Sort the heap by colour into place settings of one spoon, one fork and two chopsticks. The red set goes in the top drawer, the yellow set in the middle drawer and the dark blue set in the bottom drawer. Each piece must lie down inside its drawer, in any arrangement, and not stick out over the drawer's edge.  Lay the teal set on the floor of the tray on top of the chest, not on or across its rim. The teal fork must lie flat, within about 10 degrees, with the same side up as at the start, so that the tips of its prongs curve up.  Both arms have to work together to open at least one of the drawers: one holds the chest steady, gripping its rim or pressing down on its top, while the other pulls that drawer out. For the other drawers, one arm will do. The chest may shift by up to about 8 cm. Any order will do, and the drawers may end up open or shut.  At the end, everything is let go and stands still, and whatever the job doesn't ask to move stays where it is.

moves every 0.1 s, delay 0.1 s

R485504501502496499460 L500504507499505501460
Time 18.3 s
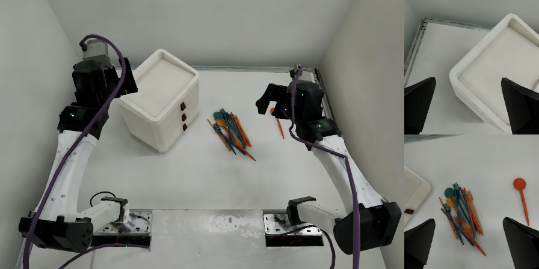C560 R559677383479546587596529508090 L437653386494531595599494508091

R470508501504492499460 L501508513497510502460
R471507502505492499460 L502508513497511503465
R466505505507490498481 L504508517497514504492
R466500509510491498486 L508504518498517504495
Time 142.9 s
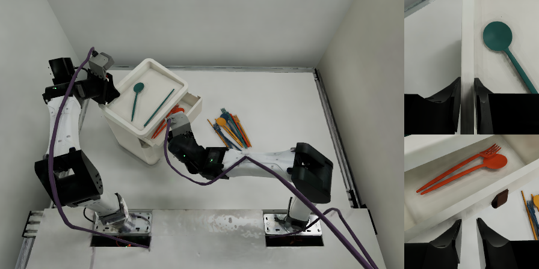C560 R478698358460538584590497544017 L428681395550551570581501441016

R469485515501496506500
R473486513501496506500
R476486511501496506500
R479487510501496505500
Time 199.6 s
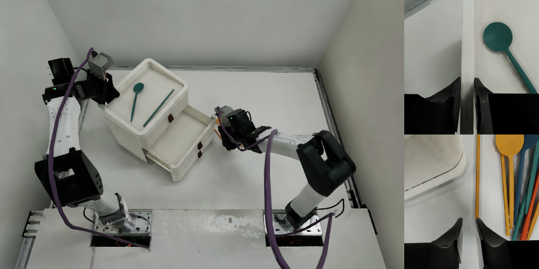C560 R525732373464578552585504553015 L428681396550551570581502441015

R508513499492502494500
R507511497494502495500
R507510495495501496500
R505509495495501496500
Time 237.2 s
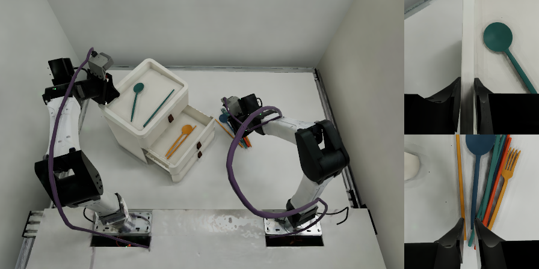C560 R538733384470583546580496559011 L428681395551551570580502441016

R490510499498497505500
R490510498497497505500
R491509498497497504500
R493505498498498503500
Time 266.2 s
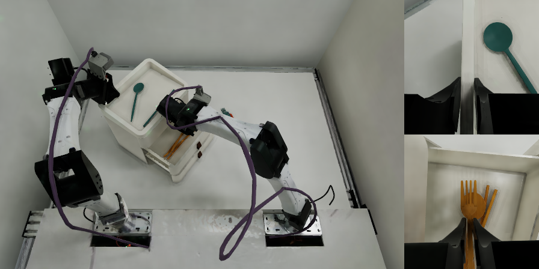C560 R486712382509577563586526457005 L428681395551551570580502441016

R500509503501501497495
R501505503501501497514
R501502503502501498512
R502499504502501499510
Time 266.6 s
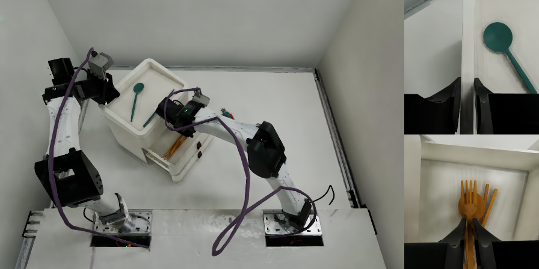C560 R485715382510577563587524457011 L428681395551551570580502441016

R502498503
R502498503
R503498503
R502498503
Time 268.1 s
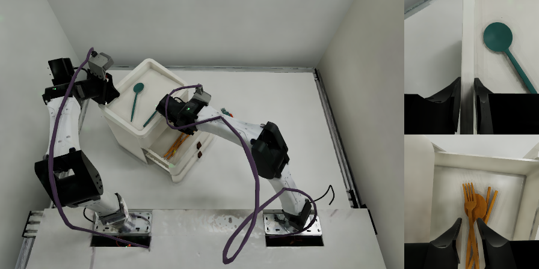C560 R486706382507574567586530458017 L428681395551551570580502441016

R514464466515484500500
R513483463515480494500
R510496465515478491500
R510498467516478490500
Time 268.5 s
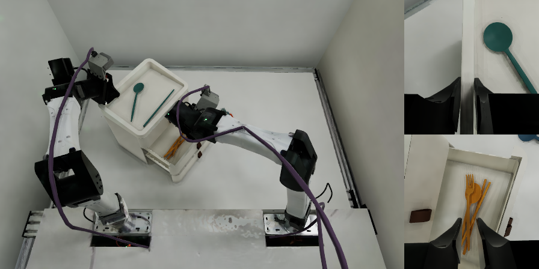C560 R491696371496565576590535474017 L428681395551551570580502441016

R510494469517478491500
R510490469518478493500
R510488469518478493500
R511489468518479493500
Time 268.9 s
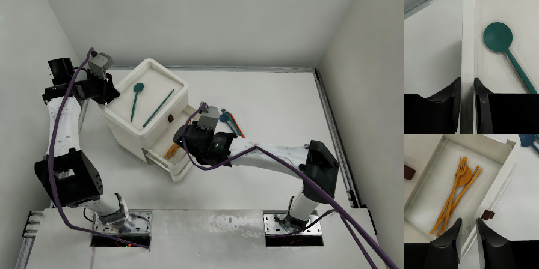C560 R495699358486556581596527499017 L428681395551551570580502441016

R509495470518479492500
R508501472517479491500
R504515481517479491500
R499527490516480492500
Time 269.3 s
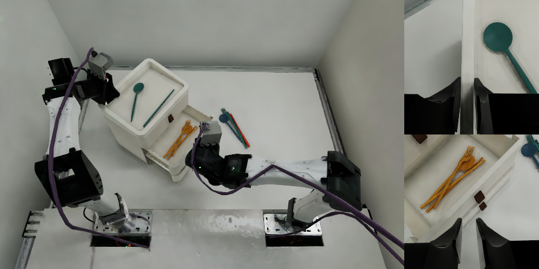C560 R498700346472546584596516523017 L428681395551551570580502441016

R496524497513485494500
R488524503511486496500
R479524507510485498500
R481523506508487499500
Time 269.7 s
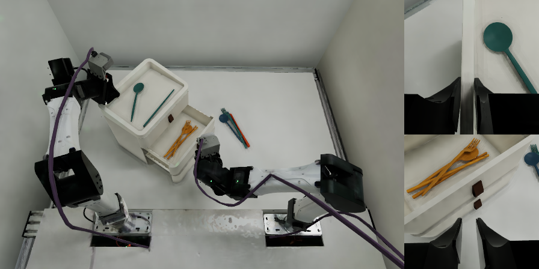C560 R499709345465539585593505536017 L428681395551551570580502441016

R478517509505490499500
R471501513503492502500
R462493521502494504500
R454490526501494504500
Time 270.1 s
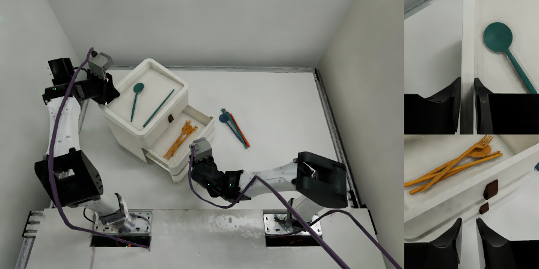C560 R494717347461536585591498542017 L428681395551551570580502441016

R459491522501494504500
R459492521500494504500
R458493522500494503500
R459493521500494503500
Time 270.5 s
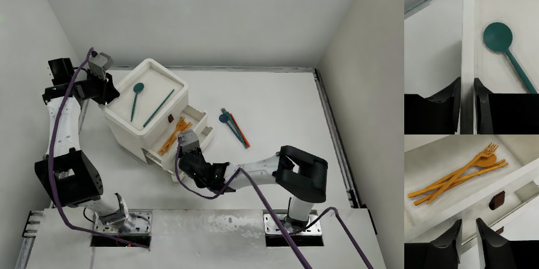C560 R484716354461536585591499542016 L428681395551551570580502441016

R461495520500494503500
R469497515499494502500
R472498513499494501500
R475498511499494501500
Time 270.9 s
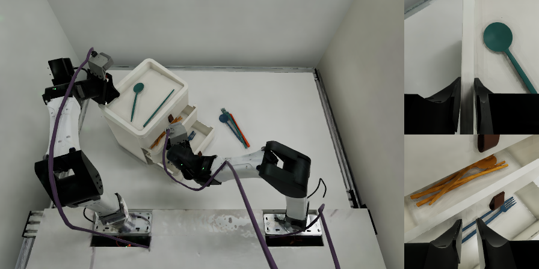C560 R474715361460534585591500542016 L428681395551551570580502441016

R479499509499494501500
R482499507499494501500
R484500506499495500500
R485500505499495500500
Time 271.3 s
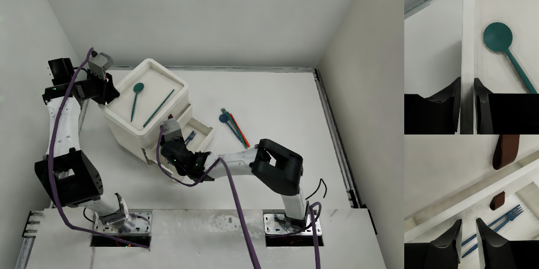C560 R469715364460534585591500542016 L428681395551551570580502441016

R485500505499495500500
R486500505499495500500
R487500505499495500500
R489500504499495501500
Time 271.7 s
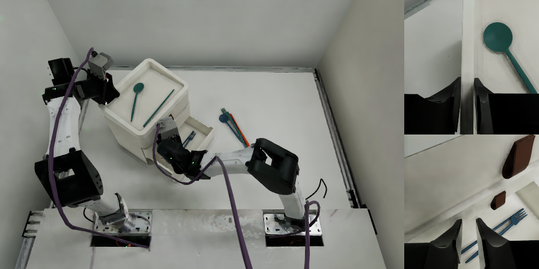C560 R467715365460534585591500542016 L428681395551551570580502441016

R491500503499495501500
R493500501498495501500
R493500501499495501500
R493500501499495501500
R493500501499495501500
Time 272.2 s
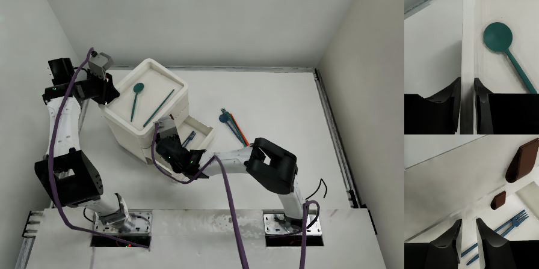C560 R466715365460534585590500543016 L428681395551551570580502441016

R494499501499495501500
R495499501499496501500
R496498500
R496497500
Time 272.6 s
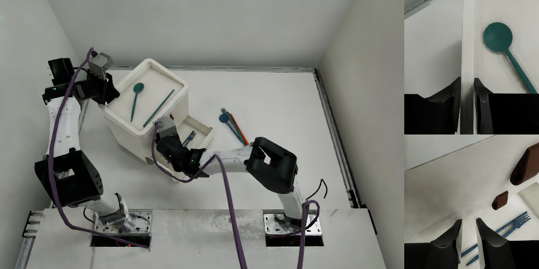C560 R465716366458535583589500546016 L428681395551551570581502441016

R497497501
R497497501
R497497501
R497497501
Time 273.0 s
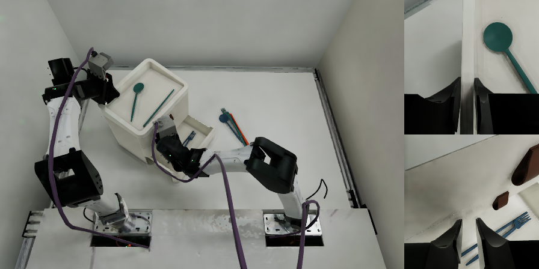C560 R465716366457536583589500546016 L428681395550551570581502441016

R498497501
R498497501
R498497500
R498497500
R507495493501500501507
R516494486501500501507
R529495490498500500505
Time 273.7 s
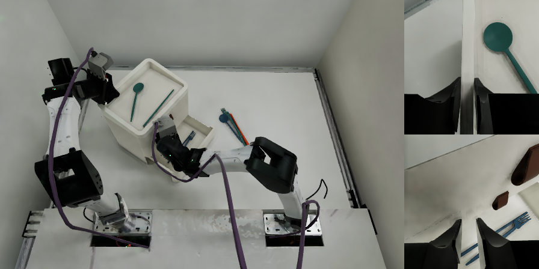C560 R465716366457536583589500547019 L428681396550551570581502441016

R542495496495501497500
R549495508492502494500
R552499518490503492500
R556511522487503487500
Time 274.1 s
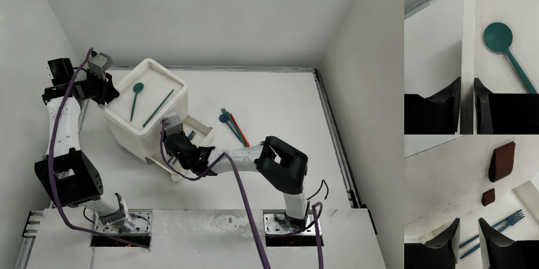C560 R471712367454536581588504548022 L428681396550551570581502441016

R557521518485501485500
R555524513484498484500
R553518511484496485500
R540511502488496488500
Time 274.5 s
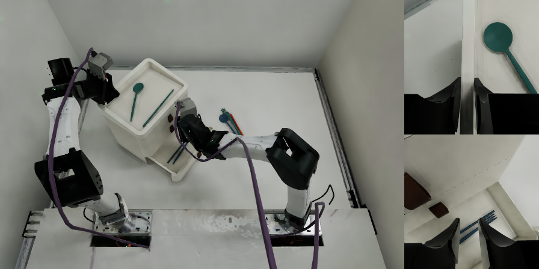C560 R484714379459548578590504544022 L428681396550551570581502441016

R539506502489495489500
R538502504490494490500
R542500509489493490500
R536498506492495492500
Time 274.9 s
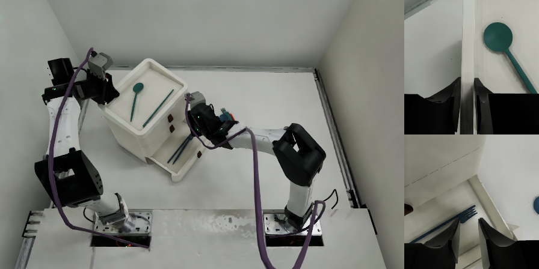C560 R493717384460558571588504546022 L428681396550551570581502441016

R539499507491495491500
R538501504490494491500
R540502506488492490500
R532502501490494491500
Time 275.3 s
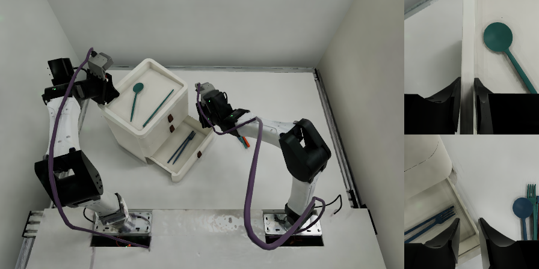C560 R503716392460563566587505548022 L428681396550551570581502441016

R536515500488496488500
R536530495486495485500
R536539494484495484500
R540547493484496485490
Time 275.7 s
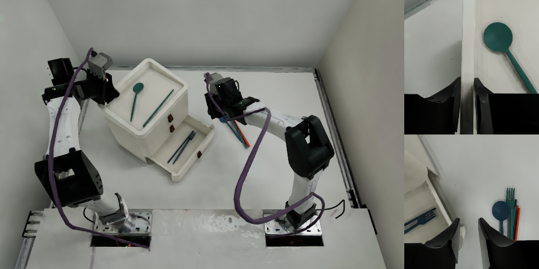C560 R511714399461567563587505550022 L428681396550551570581502441016

R542548492486498486490
R537543489488498488492
R529538487490497490500
R523534483490497491500
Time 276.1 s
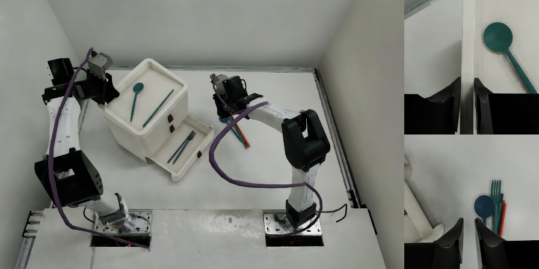C560 R521723404466574558587502549012 L428681396550551570581502441016

R521533482491497492500
R520531482491497493500
R521530482491498493500
R521530483492499493500
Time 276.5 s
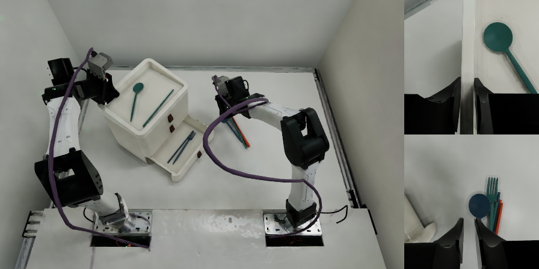C560 R523726404465576555586502551012 L428681396550551570581502441015

R520530482492499493500
R518529481492498493500
R518529482492498494500
R517527481492499494500
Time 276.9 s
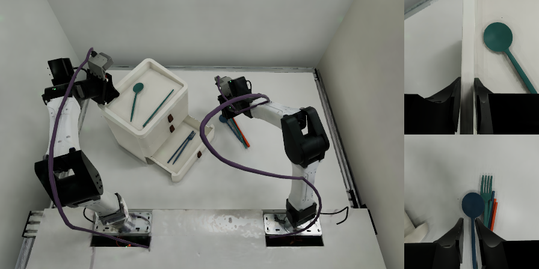C560 R526728406466576555586502551012 L428681396550551570581502441015

R515526480492499494500
R512524479492499494500
R510523478493498494500
R511523478493499494500
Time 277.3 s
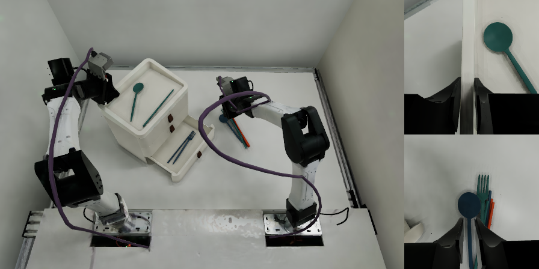C560 R527729406466576555586503551012 L428681396550551570581502441015

R511523478493499494500
R510519481493499494500
R507510488495499495500
R505504493497500497500
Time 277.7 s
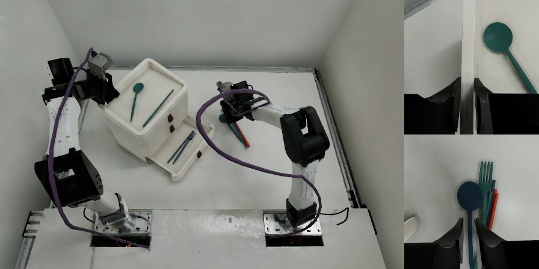C560 R529733402467580551586502552012 L428681396550551570581502441015

R504503495498500498500
R503502497
R502501498
hold
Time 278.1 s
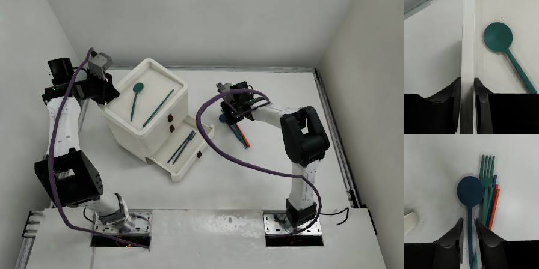C560 R530734401468581549585502552012 L428681396550551570581502441015

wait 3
R500498501
R500498501
R500498501
R500498501
R499498501
R498501505
R497503508
R498507508499501500500
R497511506498501499500
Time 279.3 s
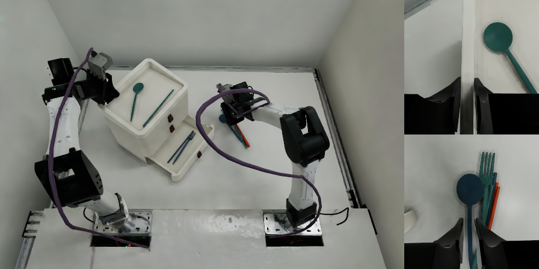C560 R530735401469582548585502552012 L428681396550551570581502441015

R497512506
R497510506498500499500
R498509506
R497510506498501500500
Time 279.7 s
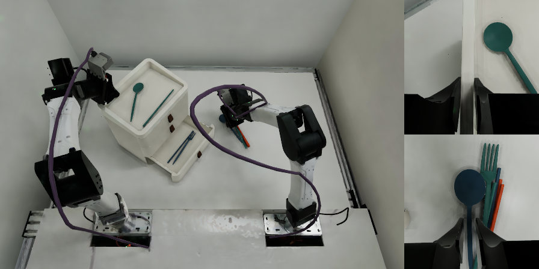C560 R531740400471584545586502552012 L428681396550551570581502441015

R497506506
R496503507
R496499508
R496499508
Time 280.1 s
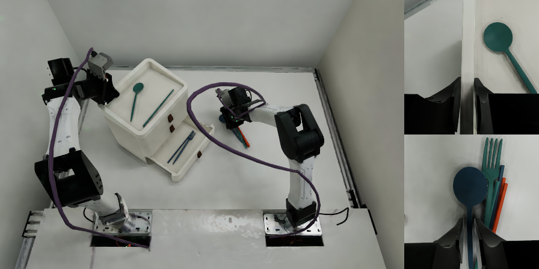C560 R531742399472585544586502552012 L428681396550551570581502441015

R496499508501500501487
R496499507501500501487
R496499506501500501494
R497499504500500501495
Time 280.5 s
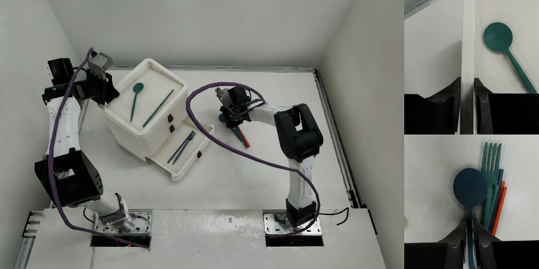C560 R530742400472585544586502552006 L428681396550551570581502441015

R498499502500500501495
hold
R496497497
R493496496
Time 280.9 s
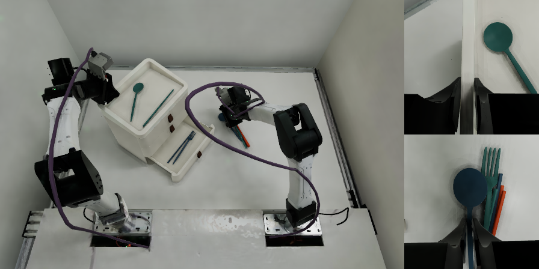C560 R530742401471585544586502552006 L428681396550551570581502441015

R493487497501500501495
R494479498
R495466498502502501495
R496455498503503501495
R499449495503509501495
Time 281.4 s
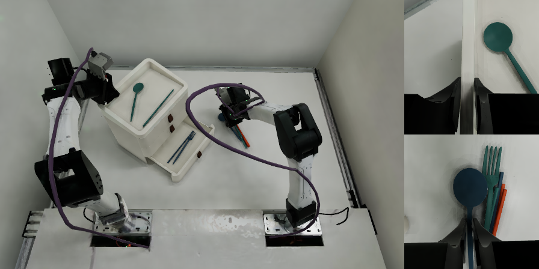C560 R530741401472586543586502551006 L428681396550551570581502441015

R502445493504515501495
R505448491504521501495
R508454489503525501495
R510459488502527501495
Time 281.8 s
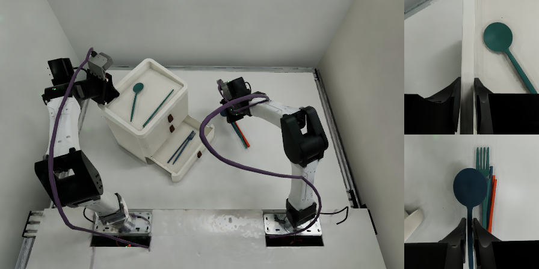C560 R530730400477585547592502540006 L428681396550551570581502441015

R512461488501528500495
R513460488502528500495
R513459487502529500495
R514458486503529500495
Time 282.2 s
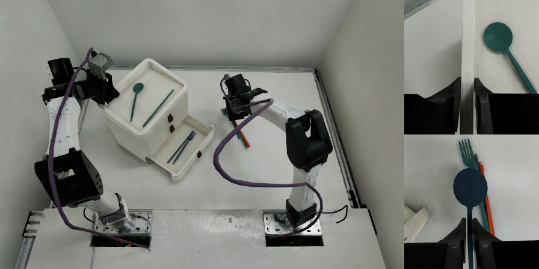C560 R532723398490586550599502517006 L428681396550551570581502441015

R514458485503529500495
R514463486503526499495
R513467487502522499495
R511475490502516499495
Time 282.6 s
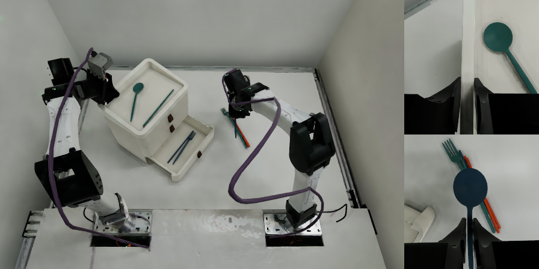C560 R534715396502586551600502493006 L428681396550551570581502441015

R509480492502510499495
R507484493503506499495
R506485495503504499495
R504484496504502499495
